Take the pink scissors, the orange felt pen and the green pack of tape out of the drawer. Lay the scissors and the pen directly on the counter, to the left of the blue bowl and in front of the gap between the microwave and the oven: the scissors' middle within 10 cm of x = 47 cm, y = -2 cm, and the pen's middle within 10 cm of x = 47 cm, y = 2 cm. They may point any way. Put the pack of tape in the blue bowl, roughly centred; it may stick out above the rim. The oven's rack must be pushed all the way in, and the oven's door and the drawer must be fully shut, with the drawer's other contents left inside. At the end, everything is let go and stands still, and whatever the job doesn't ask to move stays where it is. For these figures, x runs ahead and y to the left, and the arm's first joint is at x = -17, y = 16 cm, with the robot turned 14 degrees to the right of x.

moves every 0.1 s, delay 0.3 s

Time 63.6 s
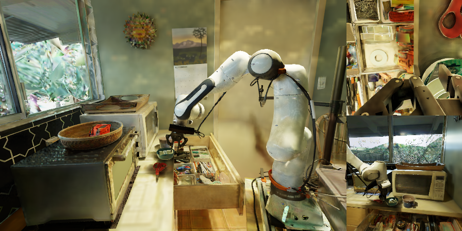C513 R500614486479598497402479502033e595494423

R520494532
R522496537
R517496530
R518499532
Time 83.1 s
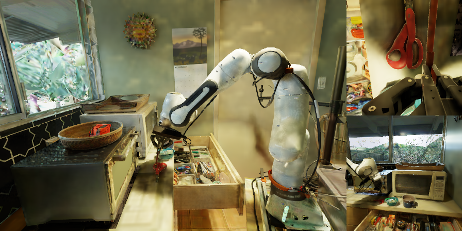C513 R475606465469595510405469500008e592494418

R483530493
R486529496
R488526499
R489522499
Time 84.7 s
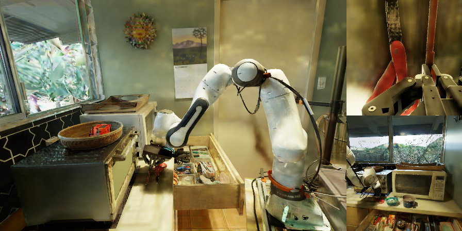C513 R464627457470595510405469501008e577503428

hold
R501501500500501500514
R501500500500500500512
R501500500500500500512
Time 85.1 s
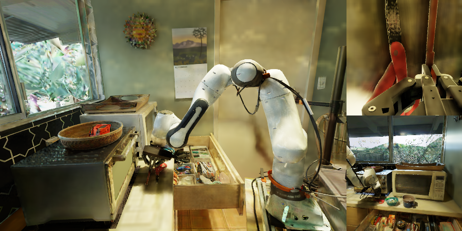C513 R463628457470595510405469501008e576503428

R503501500
R503502500
R503502500
R503502500
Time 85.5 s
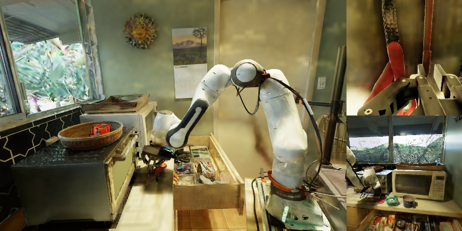C513 R463628458469594511405469501020e576503428

R503502500
R503502500
R503502500
R503502500
R503502500
R503502500
R503502500
R503502500
R503502500
R503502500
R503502500
R503502500
R503502500
R503502500
R503502500
R503502500
R503502500
R509484500
R515467501
R523452505
R527439507
R534443511501498501493
R540453513501498501493
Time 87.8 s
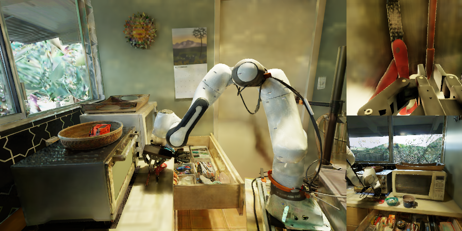C513 R465626458470595510405470503020e578502427

R543463515501498501495
R532475510
R531480511501498501494
R532483513501498501494
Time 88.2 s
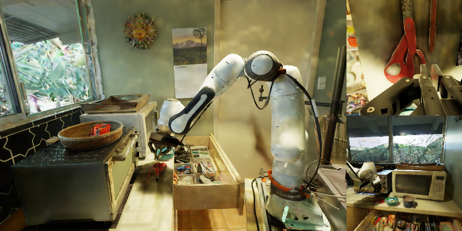C513 R476612464471595510405470503012e589495420

R537483518501498501494
R529484515
R530483517501498501494
R532483517501498501494
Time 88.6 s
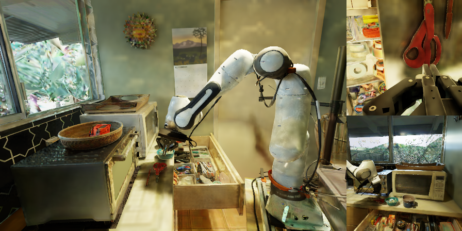C513 R486610469471595510405470503006e596492416

R536483520501498501493
R528484516502498502500
R529485517502498502500
R531487517501497502500
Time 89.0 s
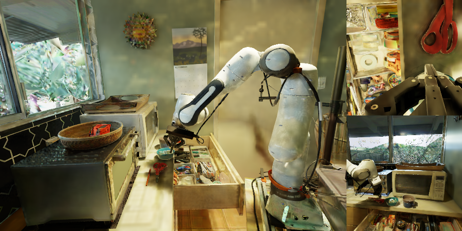C513 R496609475472595510404471504000e600491413

R536488521501497502500
R527488517
R528488518501498503500
R529489519501498504500
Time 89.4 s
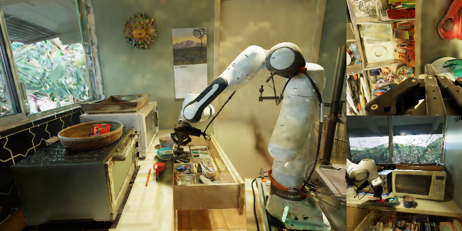C513 R506608480471595510404471503000e605490410

R534490522501498505500
R526490518501498505500
R526491519501497506500
R527492520501497507500
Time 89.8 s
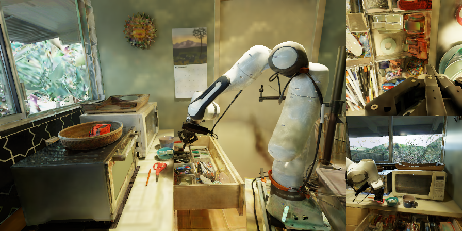C513 R516608487470595509405469504000e608489409

R532493524501497508500
R524492519501497506500
R524493520501497506500
R524493520501497507500
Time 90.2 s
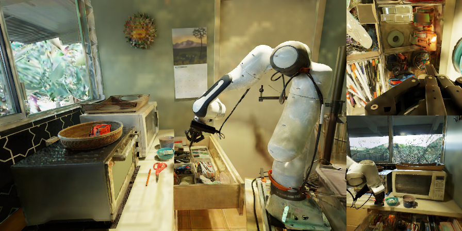C513 R525609492466594508406465504000e611489409

R528495524501497508500
R521494520502497507500
R522495521502497507500
R523496523501497507500
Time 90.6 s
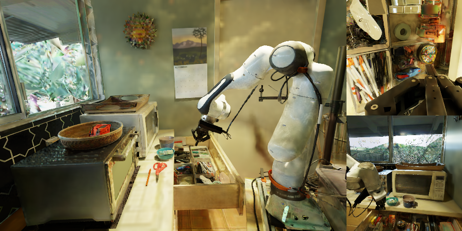C513 R534611498461592507408461503000e613489410

R528498527501497507500
R522497524501498506500
R523498527501498506500
R523498530501498506500
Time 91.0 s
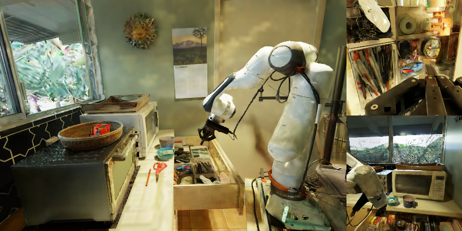C513 R545612504456589506411455503000e615489412

R527499535501497507500
R520498532502498506500
R522499534502498506500
R523500535502498506500
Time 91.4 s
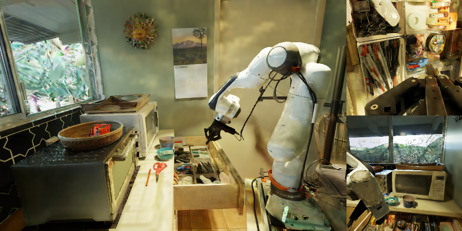C513 R553613508452587505413452503000e616489414

R528501538502498507500
R522500533502498505500
R524501535502498505500
R524501536502497506500
